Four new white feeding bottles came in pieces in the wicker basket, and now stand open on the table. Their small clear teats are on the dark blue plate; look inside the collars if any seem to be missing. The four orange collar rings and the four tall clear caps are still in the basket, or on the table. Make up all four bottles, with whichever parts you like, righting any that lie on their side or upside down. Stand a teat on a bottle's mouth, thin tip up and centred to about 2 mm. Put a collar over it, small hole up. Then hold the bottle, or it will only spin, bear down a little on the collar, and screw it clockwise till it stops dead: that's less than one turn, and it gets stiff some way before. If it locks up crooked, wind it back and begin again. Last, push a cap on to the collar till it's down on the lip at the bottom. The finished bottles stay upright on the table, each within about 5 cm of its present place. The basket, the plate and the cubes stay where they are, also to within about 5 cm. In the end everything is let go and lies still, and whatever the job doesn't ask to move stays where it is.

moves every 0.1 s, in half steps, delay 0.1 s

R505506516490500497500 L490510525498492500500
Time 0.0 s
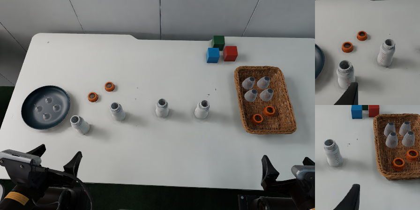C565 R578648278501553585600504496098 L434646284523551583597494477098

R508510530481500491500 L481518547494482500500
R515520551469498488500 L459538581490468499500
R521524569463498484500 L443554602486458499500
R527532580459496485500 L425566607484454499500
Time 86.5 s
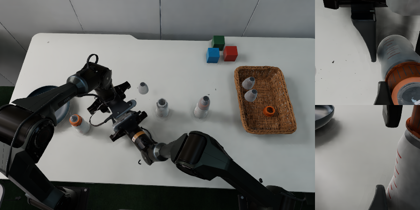C565 R455710336440528575578501563064 L456692335501600503421502439049

hold
hold
hold
hold
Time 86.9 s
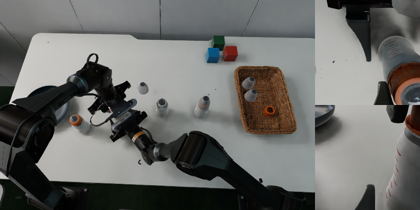C565 R455710336440528575578500563073 L456692335501600502422502437049

L498472500500500500509
L498444500502500500509
R515486479 L474440504502472502500
R529476458 L450446507502446502500
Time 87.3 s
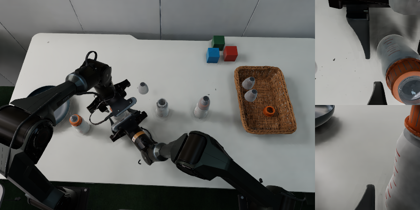C565 R455710336440529575578500563073 L456688335501600502423502436057

R553450452 L433474511502422502500
R569428457500502504500 L421496513502412502500
R589404488500508502500 L419506515504410504500
R601392513498512502500 L419512513504410504500
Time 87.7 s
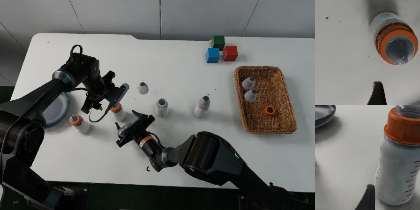C565 R465702329441531574578499563073 L447684337499600501456501410057

R616394524498514498500 L421512513506410504500
R628406526496514496500 L421514515508408503500
R638430519491514491500 L421514515510408501500
R641444515489514489500 L421512517510408501500
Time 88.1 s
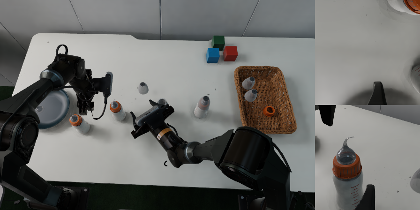C565 R483683332446531578583500557073 L434686339496600501507502400057

R645460516487516487500 L421514515510410501500
R650470518485516485500 L421514515510410501500
R652486520483518483500 L421516511510410501512
R654496520481518481500 L420516509510410501512
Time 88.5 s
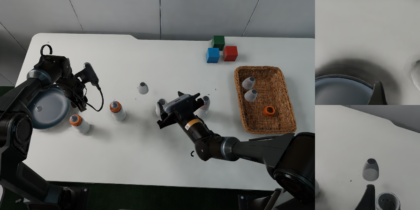C565 R509674335457540581588499547073 L422688341495600504556506417060

R654506518477518480500 L418516507510410501506
R653510516475520480500 L416516506512410501500
R652514518471520480500 L416516506512410501500
R652516522469520482500 L416516506514410499500
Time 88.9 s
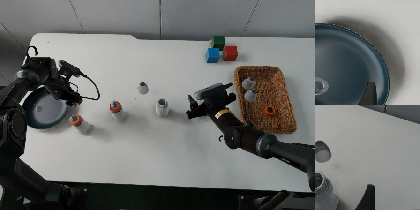C565 R535673339472553580594496535073 L410690342492600505590509457069

R650516530467518484500 L416518504514410499500
R647512538467518486500 L414518504514410501500
R642526551465514488500 L414520504516410501500
R636542559461514491500 L412518506516410501500
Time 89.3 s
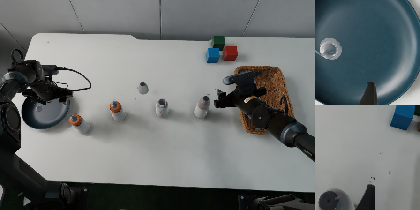C565 R561674345487569572597494524073 L397693341490599505599509508069

R619568568460510495500 L408518508518410501500
R609586571460510499500 L408518508518412501500
R594598564464506500500 L412518508518418501500
R582602557468504502500 L416518508516424503500
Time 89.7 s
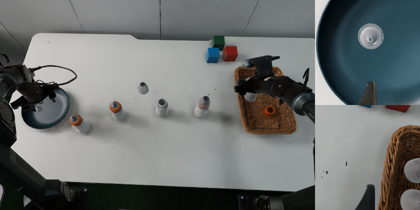C565 R581684357493582557598496518073 L384697341488599506582507557069

R559584540476502502500 L432514507514440503500
R544566527484502501500 L444510506512454503500
R523540513490500501500 L464504506508474503500
R512522503 L476500508506490504500
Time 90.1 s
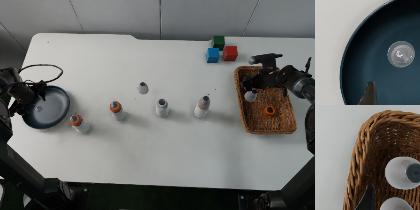C565 R591697364493588547599499515073 L375700340486599506558504582069

R504512500 L485496509506498506500
R504508500 L487496509504502506500
R504508500 L486496507504502504500
R504508500 L488496507
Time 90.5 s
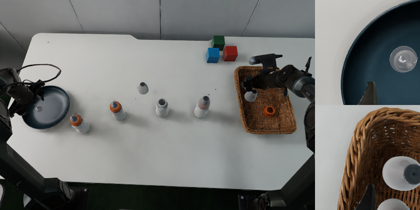C565 R592698364493589546599500516073 L374701341485599506555503583069

R502508500 L490496505
R500504500 L494498504
L496498502
hold
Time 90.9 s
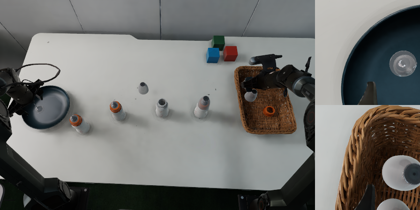C565 R592699364493589545599500516073 L372700341484598508555502584069

hold
hold
hold
R499514508502500504479 L500514504500502502487
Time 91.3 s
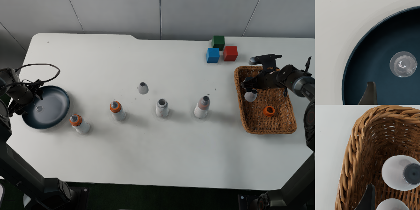C565 R592699364493589545599500516073 L372700341484598508555502583069

R499530518504500506479 L501530510500506502487
R498542524506500506489 L499548512500498502481
R498544532508502505500 L501558510500490502487
R498534532508502503500 L498554506500488502493
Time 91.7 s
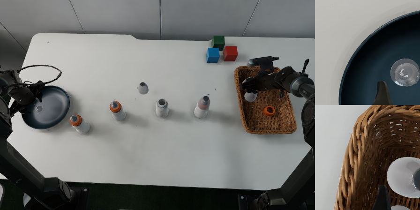C565 R591705366490589544598503517052 L371705342483598508556503583048

R498528530506502502500 L496544504502490500500
R499514520 L500528502
R501504514 L504516500
R501496510 L506508498
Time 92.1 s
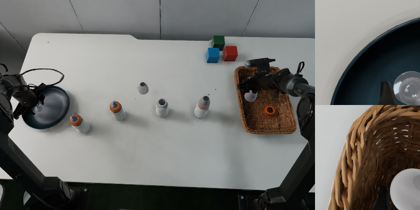C565 R590710369488588546598504517052 L370711344482598508553503585044

R503494508 L506506498
R503496508 L506506496
R502496506 L506506496
R502496506 L506506496
